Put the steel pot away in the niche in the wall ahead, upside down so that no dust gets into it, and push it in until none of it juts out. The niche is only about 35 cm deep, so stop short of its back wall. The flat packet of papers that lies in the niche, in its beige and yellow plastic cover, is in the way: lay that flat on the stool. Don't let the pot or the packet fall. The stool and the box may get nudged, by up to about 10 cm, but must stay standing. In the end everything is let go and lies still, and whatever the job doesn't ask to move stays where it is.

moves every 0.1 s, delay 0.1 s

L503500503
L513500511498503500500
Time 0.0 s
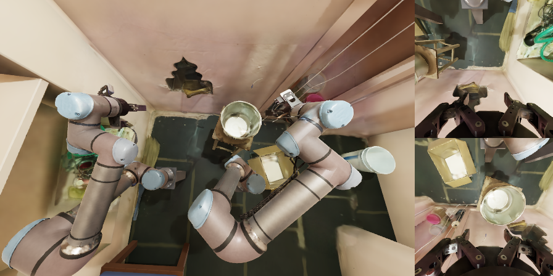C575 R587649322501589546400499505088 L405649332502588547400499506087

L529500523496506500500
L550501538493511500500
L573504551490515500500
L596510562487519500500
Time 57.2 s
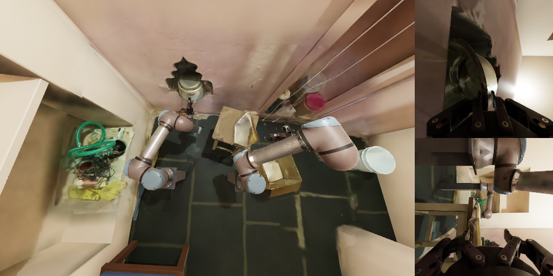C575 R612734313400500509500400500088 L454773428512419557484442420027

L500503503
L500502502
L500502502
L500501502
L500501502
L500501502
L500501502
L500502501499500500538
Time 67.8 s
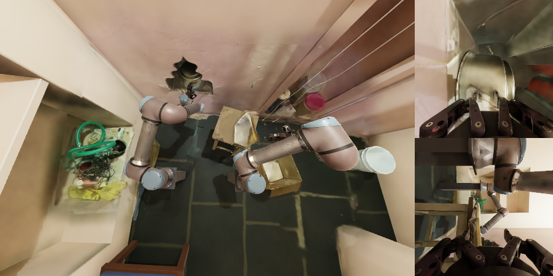C575 R612734313400500509500400500088 L455769460513509599501400509043

L496462452
L495460447
L494459445
L494459444
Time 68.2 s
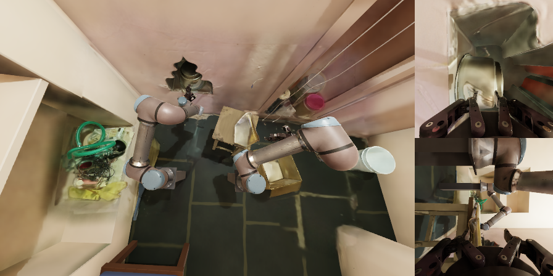C575 R612734313400500509500400500088 L454761449513509599501400509043

L494459443
L496468456
L497477470
L499486483
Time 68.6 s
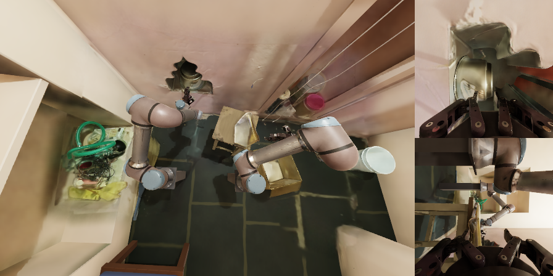C575 R612734313400500509500400500088 L452752437513509599501400509043

L499492491
L500495496
L500496498
L501497499
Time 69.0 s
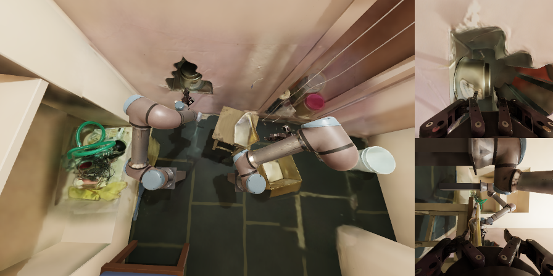C575 R612734313400500509500400500088 L452751434513509599501400509043

L501498500
hold
hold
hold
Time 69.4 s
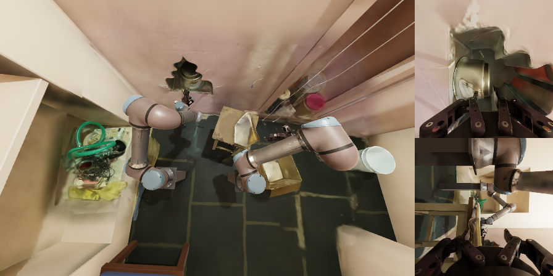C575 R612734313400500509500400500088 L452750435513508599501400508043

hold
hold
hold
hold
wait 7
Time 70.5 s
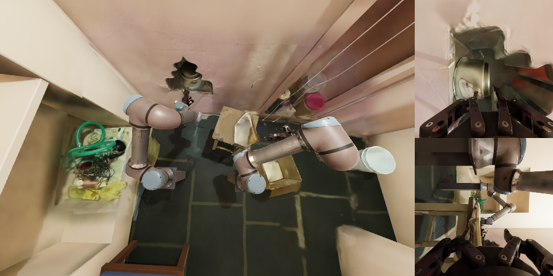C575 R612734313400500509500400500088 L452750434513509599501400509043

done
